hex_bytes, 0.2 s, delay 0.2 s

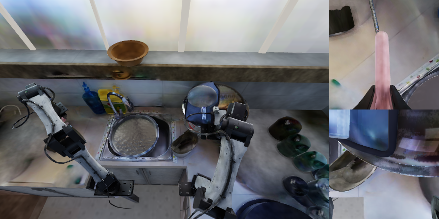R 230 573 313, -1 88 47, 100 2 -2, 98. L -570 640 433, -15 97 17, 63 -4 78, 14. Camera 887, 0 79 62, 100 0 0

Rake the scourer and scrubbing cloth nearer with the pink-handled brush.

8008008008008008000007317068AF8618BD767FFF
